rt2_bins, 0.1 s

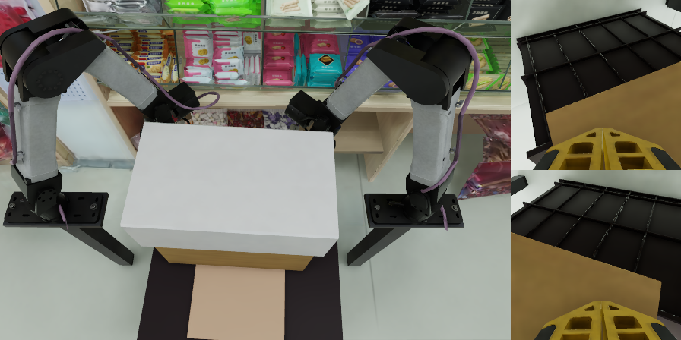R 115 -139 443, -35 38 -85, -3 -92 -40, 0. L 133 124 443, -38 -36 -85, -6 -91 41, 0. Camera -276 -25 1260, 45 -2 -89, 0 -100 2

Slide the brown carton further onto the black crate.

0 128 128 128 128 128 128 255 128 128 128 128 128 128 255
